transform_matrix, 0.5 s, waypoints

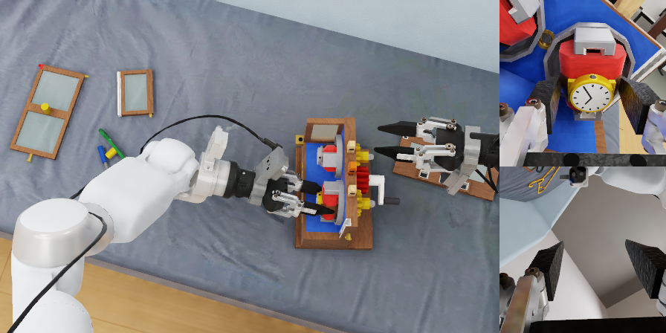R 533 -28 342, -11 98 -16, -85 -1 52, 55. L 474 24 135, 10 -97 -21, -82 -20 54, 47. Camera 85 59 1417, 31 9 -95, 27 -96 0
right matrix: -0.510 -0.854 -0.107 0.533 -0.193 -0.007 0.981 -0.028 -0.838 0.521 -0.161 0.342; gripper: 0.055
left matrix: 0.570 -0.815 0.104 0.474 -0.114 -0.204 -0.972 0.024 0.814 0.542 -0.209 0.135; gripper: 0.047

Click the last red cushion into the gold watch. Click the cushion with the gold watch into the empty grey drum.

right matrix: -0.515 -0.851 -0.108 0.533 -0.202 -0.002 0.979 -0.028 -0.833 0.526 -0.171 0.342
left matrix: 0.568 -0.816 0.104 0.477 -0.113 -0.203 -0.973 0.017 0.815 0.541 -0.208 0.136; gripper: 0.039
